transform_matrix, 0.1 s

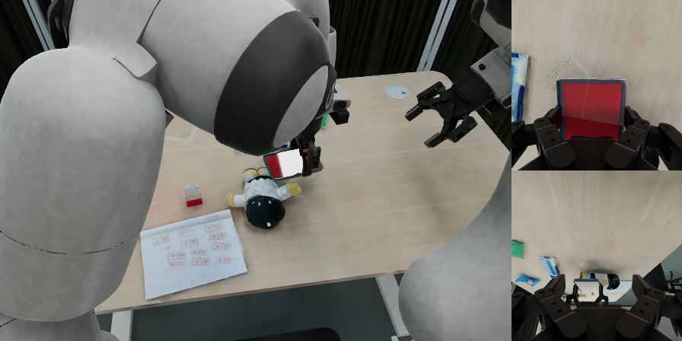R 479 -367 162, -9 70 -71, -99 -14 -1, 85. L 475 -102 87, -3 0 -100, -97 -23 2, 74. Camera -138 40 740, 67 -4 -74, -7 -100 -1
right matrix: 0.102 -0.990 -0.094 0.479 -0.702 -0.139 0.698 -0.367 -0.705 -0.005 -0.710 0.162; gripper: 0.085
left matrix: 0.227 -0.973 -0.026 0.475 -0.974 -0.228 0.004 -0.102 -0.010 0.025 -1.000 0.087; gripper: 0.074

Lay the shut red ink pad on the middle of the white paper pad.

right matrix: 0.101 -0.990 -0.095 0.478 -0.702 -0.139 0.698 -0.367 -0.705 -0.004 -0.709 0.162
left matrix: 0.211 -0.978 0.000 0.437 -0.978 -0.211 -0.003 -0.061 0.003 0.001 -1.000 0.097; gripper: 0.034
